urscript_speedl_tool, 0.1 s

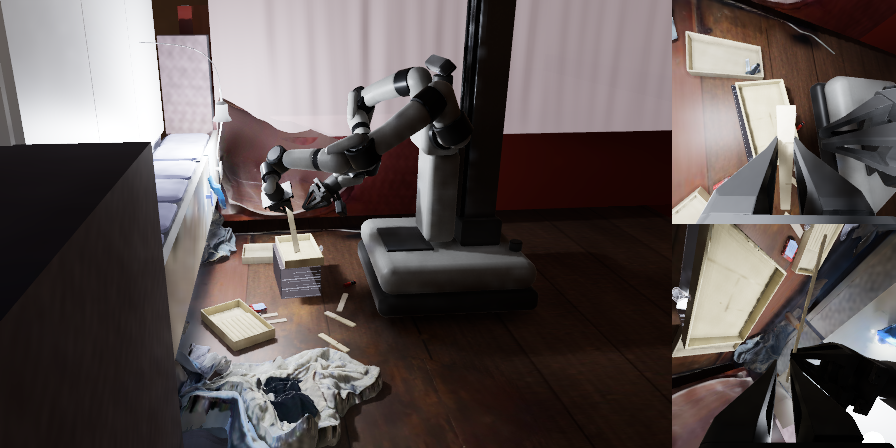R -95 626 1873, -76 64 -8, -41 -58 -70, 15. L -154 634 1868, 37 76 54, 91 -41 -5, 17. Camera 913, 0 34 94, 100 0 0

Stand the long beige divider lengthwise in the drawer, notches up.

speedl(in_tool([0.069, 0.060, 0.042, -0.45, -0.78, 0.54]), a=5) # right
rq_move(207) # right
speedl(in_tool([0.019, -0.003, -0.008, -0.01, 0.04, -0.06]), a=5) # left
rq_move(227) # left
